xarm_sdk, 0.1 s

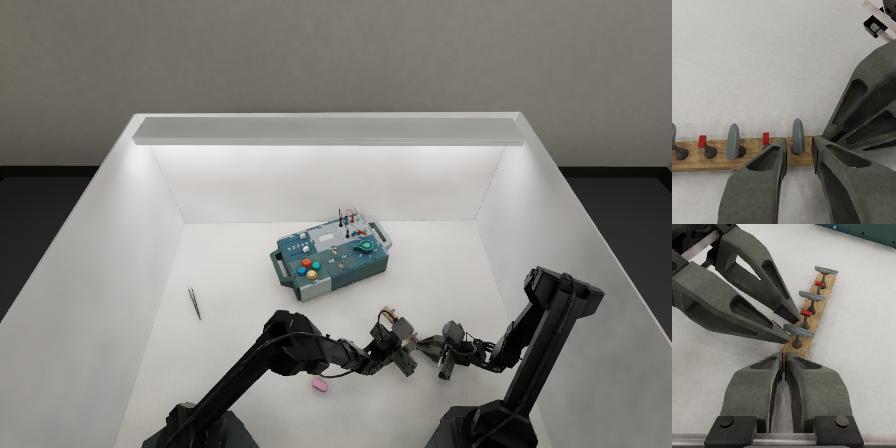R 263 -236 21, 42 71 -56, 86 -51 -1, 0. L 278 -203 35, 50 -69 -53, -81 -59 0, 16. Camera -127 18 975, 67 -1 -74, -1 -100 1
right.set_servo_cartesian([262.8, -236.1, 20.7, -179.0, -55.7, 58.5])
right.set_gripper_position(0)
left.set_servo_cartesian([278.0, -202.9, 35.3, -179.9, -58.3, -53.8])
left.set_gripper_position(196)

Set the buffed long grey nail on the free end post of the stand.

left.set_servo_cartesian([277.4, -203.0, 37.7, -179.9, -58.4, -53.9])
